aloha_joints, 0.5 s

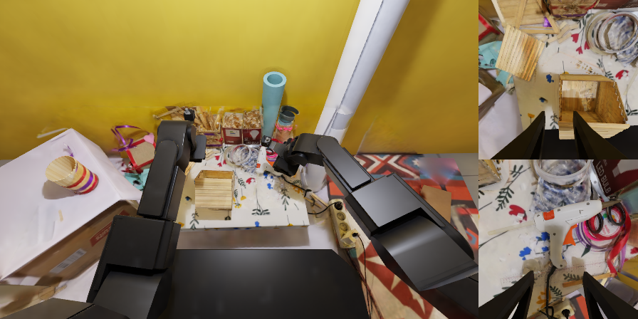R joints -24 10 28 -59 1 41 48, 570 -103 101, 25 23 -94, 88 -45 13, 53. L joints 13 -1 -7 86 2 5 -86, 541 174 193, 21 0 -98, -3 -100 -1, 30. Torso joints 239. Base. Camera 217 28 740, 50 1 -87, 0 -100 -1
[0.225, -0.024, -0.127, 1.500, 0.032, 0.091, -1.506, 0.30, -0.423, 0.183, 0.491, -1.032, 0.022, 0.715, 0.835, 0.53, 0.239, 0.000, 0.000, 0.000]

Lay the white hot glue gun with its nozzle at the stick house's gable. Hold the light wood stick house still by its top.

[0.225, -0.024, -0.127, 1.508, 0.032, 0.091, -1.502, 0.29, -0.423, 0.183, 0.491, -1.031, 0.033, 0.715, 0.824, 0.52, 0.245, 0.000, 0.000, 0.000]
